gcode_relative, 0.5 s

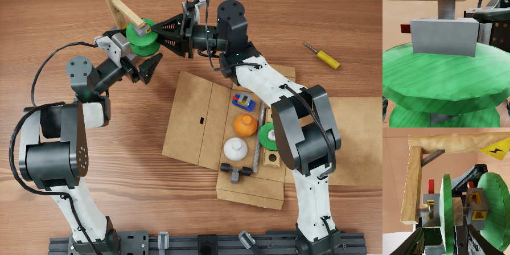R 484 110 222, 14 99 -1, 0 0 -100, 38. L 487 151 176, 68 -74 1, -74 -68 -1, 94. Camera 20 2 890, 32 4 -95, -1 -100 -5

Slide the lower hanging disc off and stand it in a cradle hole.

T1 G91 G1 X-0.3 Y0.4 Z-1.0 A0.0 B0.5 C0.6 S0.0
T2 G91 G1 X0.7 Y-0.7 Z0.2 A0.1 B0.2 C0.1 S36.1
